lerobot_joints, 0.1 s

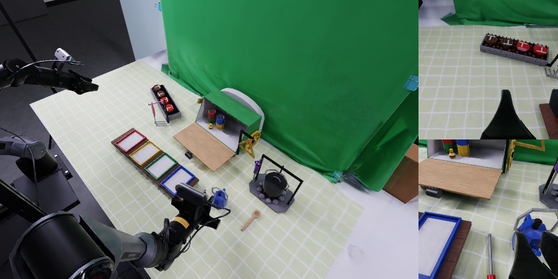R joints 9 92 -13 -11 -49 2, 328 -218 88, 86 26 -44, 31 -95 2, 20. L joints 27 52 -34 -42 32 53, 275 353 221, 81 3 -58, 3 -100 0, 45. Camera 125 -444 698, 45 48 -75, 74 -68 0
{"right_j1.pos": 9.0, "right_j2.pos": 92.1, "right_j3.pos": -12.8, "right_j4.pos": -10.8, "right_j5.pos": -49.5, "right_j6.pos": 2.3, "right_grip.pos": 20, "left_j1.pos": 27.4, "left_j2.pos": 52.3, "left_j3.pos": -34.4, "left_j4.pos": -41.7, "left_j5.pos": 31.8, "left_j6.pos": 53.0, "left_grip.pos": 45}

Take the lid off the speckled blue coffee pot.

{"right_j1.pos": 5.8, "right_j2.pos": 91.5, "right_j3.pos": -13.0, "right_j4.pos": -13.9, "right_j5.pos": -48.4, "right_j6.pos": 4.0, "right_grip.pos": 20, "left_j1.pos": 27.4, "left_j2.pos": 52.3, "left_j3.pos": -34.4, "left_j4.pos": -41.7, "left_j5.pos": 31.8, "left_j6.pos": 53.0, "left_grip.pos": 44}
